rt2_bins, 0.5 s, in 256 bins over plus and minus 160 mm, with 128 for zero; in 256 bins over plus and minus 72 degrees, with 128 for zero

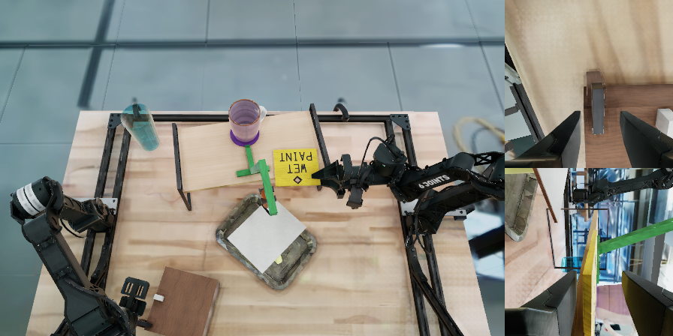R 87 -151 158, -5 99 -9, -1 9 100, 32. L -270 294 116, 0 1 -100, 97 -23 0, 27. Camera -312 4 1072, 43 1 -91, 1 -100 -1

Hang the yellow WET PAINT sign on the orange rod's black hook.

0 127 128 129 128 128 128 255 128 128 128 128 128 128 167
